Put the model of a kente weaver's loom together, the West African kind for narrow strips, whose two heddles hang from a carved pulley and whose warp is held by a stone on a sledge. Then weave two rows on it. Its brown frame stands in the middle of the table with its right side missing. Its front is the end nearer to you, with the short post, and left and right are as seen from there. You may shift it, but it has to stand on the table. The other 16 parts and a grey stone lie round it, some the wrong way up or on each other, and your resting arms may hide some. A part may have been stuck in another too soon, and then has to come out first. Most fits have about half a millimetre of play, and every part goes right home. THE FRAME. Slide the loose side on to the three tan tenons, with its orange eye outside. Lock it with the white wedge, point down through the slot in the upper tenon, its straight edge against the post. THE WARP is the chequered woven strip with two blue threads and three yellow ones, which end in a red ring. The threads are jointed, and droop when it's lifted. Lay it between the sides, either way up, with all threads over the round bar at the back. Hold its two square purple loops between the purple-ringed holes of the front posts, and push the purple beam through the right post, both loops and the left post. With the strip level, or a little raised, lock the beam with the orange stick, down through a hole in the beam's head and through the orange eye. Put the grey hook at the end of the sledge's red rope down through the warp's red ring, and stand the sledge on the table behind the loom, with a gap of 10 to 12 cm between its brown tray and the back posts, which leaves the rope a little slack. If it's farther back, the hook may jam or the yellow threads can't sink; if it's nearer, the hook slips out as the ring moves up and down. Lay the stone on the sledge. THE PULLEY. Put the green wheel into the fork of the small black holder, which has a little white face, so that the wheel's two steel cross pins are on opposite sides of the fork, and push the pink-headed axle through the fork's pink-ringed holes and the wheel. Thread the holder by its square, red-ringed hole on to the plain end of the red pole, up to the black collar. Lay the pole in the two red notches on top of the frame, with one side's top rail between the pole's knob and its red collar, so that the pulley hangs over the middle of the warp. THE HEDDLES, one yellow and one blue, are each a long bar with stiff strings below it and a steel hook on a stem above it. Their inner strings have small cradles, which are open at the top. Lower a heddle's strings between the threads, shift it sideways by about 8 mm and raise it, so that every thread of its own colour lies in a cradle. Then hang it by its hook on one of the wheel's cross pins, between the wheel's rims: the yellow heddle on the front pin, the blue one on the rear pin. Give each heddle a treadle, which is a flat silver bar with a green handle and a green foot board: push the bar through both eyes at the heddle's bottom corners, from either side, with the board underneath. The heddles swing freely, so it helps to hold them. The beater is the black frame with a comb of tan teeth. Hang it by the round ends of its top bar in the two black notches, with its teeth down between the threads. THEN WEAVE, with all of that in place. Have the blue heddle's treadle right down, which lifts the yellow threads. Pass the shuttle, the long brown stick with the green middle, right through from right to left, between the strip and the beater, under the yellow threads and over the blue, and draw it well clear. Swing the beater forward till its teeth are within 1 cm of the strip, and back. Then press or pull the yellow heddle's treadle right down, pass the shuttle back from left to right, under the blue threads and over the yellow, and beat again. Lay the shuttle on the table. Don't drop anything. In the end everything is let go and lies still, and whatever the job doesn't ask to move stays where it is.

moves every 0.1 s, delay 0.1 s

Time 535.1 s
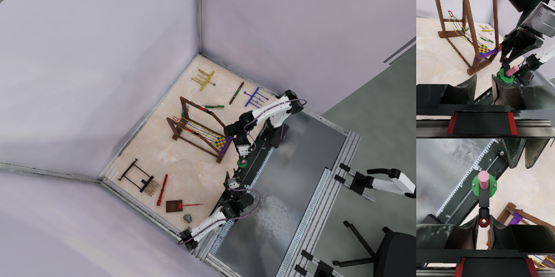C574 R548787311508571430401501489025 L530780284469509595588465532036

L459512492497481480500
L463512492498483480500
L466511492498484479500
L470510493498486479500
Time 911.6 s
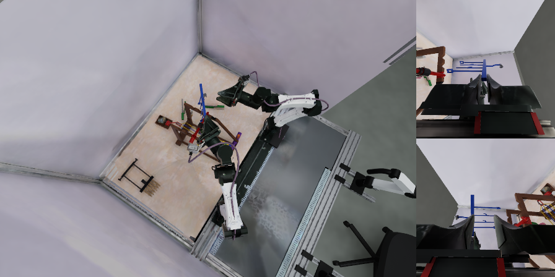C574 R512716369407492536493600506049 L494702330441491580516401501012

R501537505508479491500 L474496480499505501490
R501535499508477492500 L481493477499508501490
R502536501508477492500 L479490473500510501490
R502529502506483494500 L487490478501508500490
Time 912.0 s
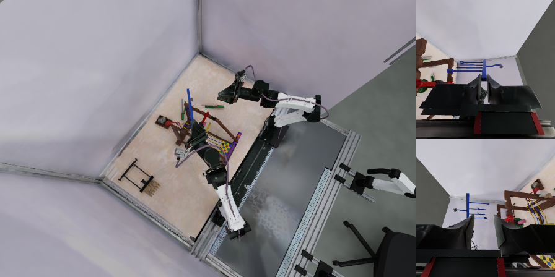C574 R513725374402498520500599511049 L480703324439494579516401505012

R500529500507482494500 L492492478501509500490
R498532501507482494500 L493495476500510500490
R498538506508481493500 L487497470500510500490
R498531507506486495500 L491496475500507500490
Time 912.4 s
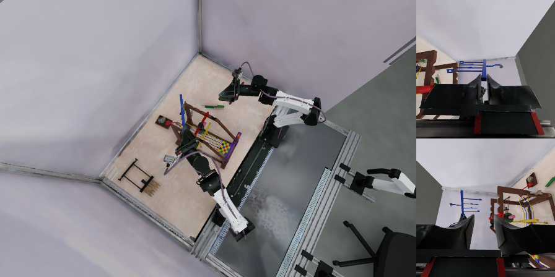C574 R514732376400504505504599516049 L471702317441495580516401505012

R498528503507485497500 L498499476500509500490
R499526502508484498500 L501503475499511500490
R498530507510483497500 L494506466499510500490
R498526509508487497500 L496506473499507499490
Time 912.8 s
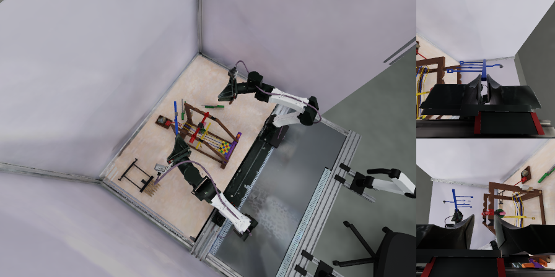C574 R513739377401509494507598519049 L466702309443495582516401505012

R498525506508486497500 L502513476499509498490
R498522504509484498500 L504517476499510497490
R497525507510483498500 L500521466498510497490
R497519507508487498500 L501514473499507499490
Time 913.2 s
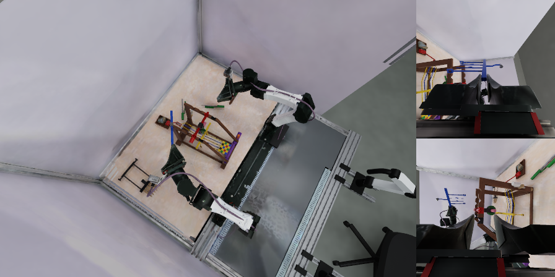C574 R512748379403515482510596525049 L461703299445496584516401505012

R497520504508487498500 L506514476499510500490
R497519503508486498500 L508517476499511500490
R495523505509484497500 L506522468499510499490
R496521506506488497500 L504517476499508499490
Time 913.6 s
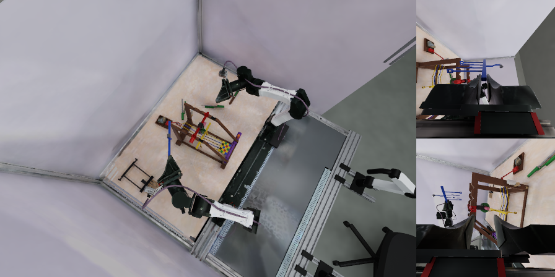C574 R510755381407520470510594533049 L457708286447498585513401506012

R497524504506487496500 L505522483498510499490
R496525502507486496500 L503527486497512499490
R493526502508484496500 L497537482495512498490
R492531501508483495500 L489546485493511497490
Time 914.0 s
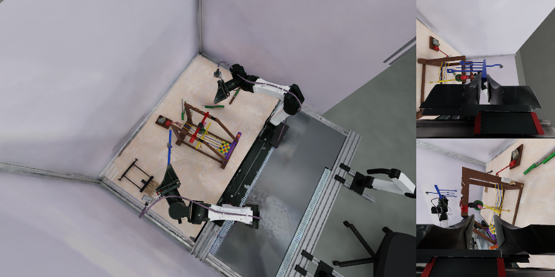C574 R507761382412527461510591540049 L456713278451500587512401507012

R494533498507482494500 L488551493492513498490
R494531496507481494500 L490553499492514498490
R494530492506481494500 L491556503492514497490
R494529490506480494500 L491557506492513497490
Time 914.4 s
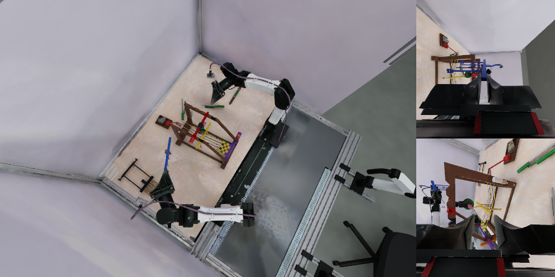C574 R503769384420536452509587549049 L450725275459506591511401512012

R495529489505481493500 L493558509492513497490
R499522491503485495500 L499544508494510498490
R500523491503486494500 L504543511494512498490
R500523491503486494500 L507543514495513498490
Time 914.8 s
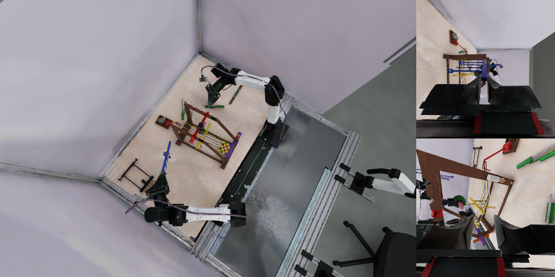C574 R499776382430543443506583556049 L444738276466514593510402518012

R494525493505484493500 L506550518495515497490
R497523493503487494500 L507541514496512496490
R503519494501492494500 L510540515497512497490
R509512496500496495500 L513540516498513498490
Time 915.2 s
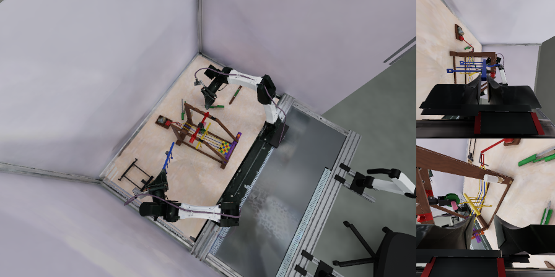C574 R496781381440549437501580560049 L443750280474519595510403523012

R507506499500498497500 L514544519498514497490
R504505499 L513541516499513495490
R503504500 L514536514499511496490
R502503500 L516528512500510497490
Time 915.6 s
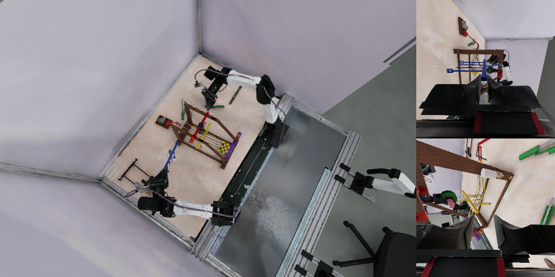C574 R497783380442551436502579561049 L443760284482523596512404525012

R502503500 L518526512501510497490
R501503500 L516525511501510497490
R501502500 L515522509501509497490
R501503500 L514518508502508497490
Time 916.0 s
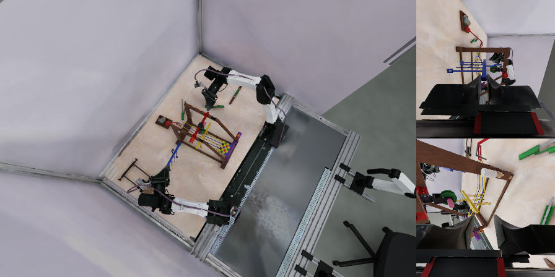C574 R497783380442551436502579561049 L444766287487525596512404526012

R501503500 L515515507502508497490
R501503500 L515514507502508497490
R501503500 L515514507502508497490
R501503500 L515514507503508497490
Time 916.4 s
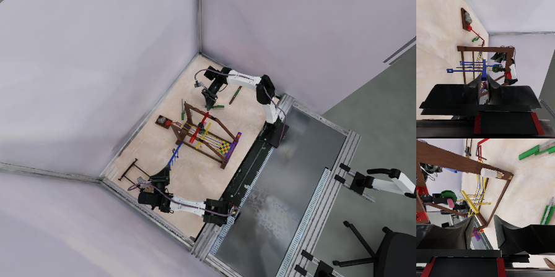C574 R497783380443551436502579561049 L444770289490526596513404527012

R501503500 L515511506503507497490
R501503500 L515508504503506497490
R501503500 L515506503503506497490
L515505503503506497490
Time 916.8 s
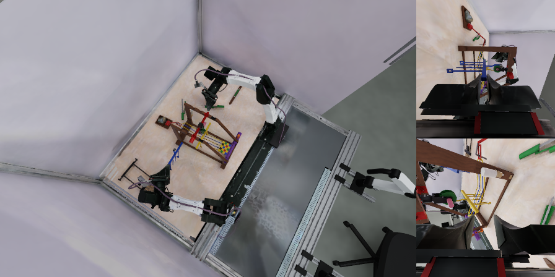C574 R498783380443551436502579561049 L444772289491526596513405527012

L515505503503506497490
L515505503503506497490
L515505503503506497490
L515505503503506496490
L515505502503506496490
L513504502502505496490
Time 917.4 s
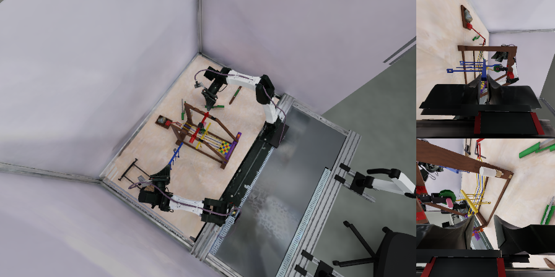C574 R498783380443551435503579561049 L445772290492525597514404526012

L511503501502504497490
L511504501502504497490
L511504501502504496490
L510504501501503496490
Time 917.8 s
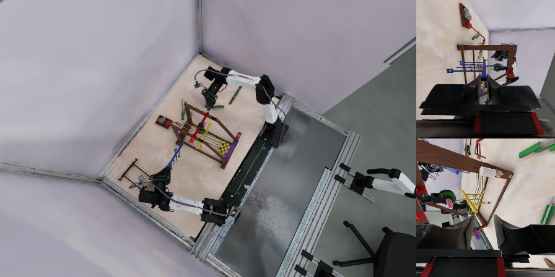C574 R498783380443551435503579561049 L445772290493524597514404525012

L510504501501503496490
L510504501501503496490
L510504501501503496490
L510504501501503496490
L510504501501503496490
L509503501501503496490
L508502501501502497490
L505501500
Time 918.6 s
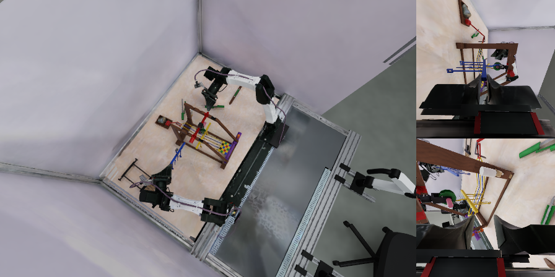C574 R498783380443551435503580560049 L447773290495524597513404524012

L503501500
hold
hold
hold
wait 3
